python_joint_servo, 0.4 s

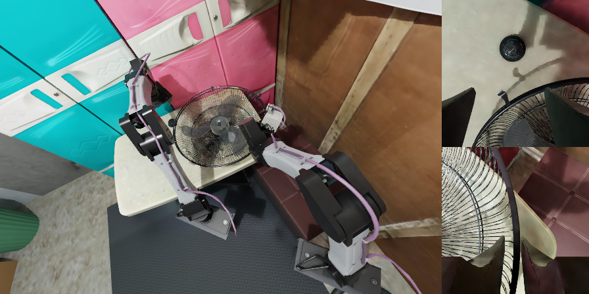R joints 50 116 72 -2 36 47, 379 99 66, 82 5 -57, -9 -97 -23, 18. L joints 41 126 120 -56 -13 -22, 368 584 151, 20 48 -86, 92 -39 0, 79. Camera -7 -12 730, 37 35 -86, 35 -91 -22
right.servo_j([0.873, 2.023, 1.265, -0.038, 0.636, 0.820])
right.gripper.move(0.018)
left.servo_j([0.719, 2.195, 2.098, -0.980, -0.227, -0.392])
left.gripper.move(0.079)

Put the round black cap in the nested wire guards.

right.servo_j([0.831, 1.960, 1.177, -0.012, 0.630, 0.744])
right.gripper.move(0.000)
left.gripper.move(0.080)
